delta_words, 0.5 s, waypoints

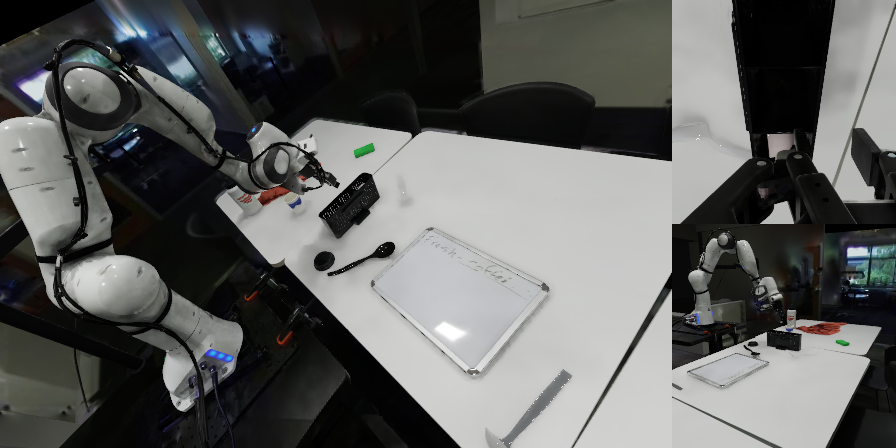R -241 535 822, 30 91 27, -67 0 74, 35. Camera 703, -27 64 72, 92 39 0

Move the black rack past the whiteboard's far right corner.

R right 9 down 74 away 9 tipaway 1 tipright 2
